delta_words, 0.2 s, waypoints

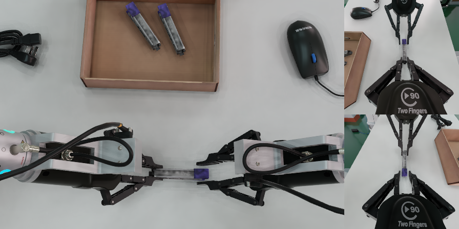R 46 821 106, -77 64 -1, -1 0 100, 29. L -36 807 105, 67 74 0, 0 0 -100, 16. Camera 847, -1 97 25, 100 1 0

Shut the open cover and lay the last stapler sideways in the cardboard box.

R down 2 near 1 tipaway 0 open 3 L tipaway 0 close 16
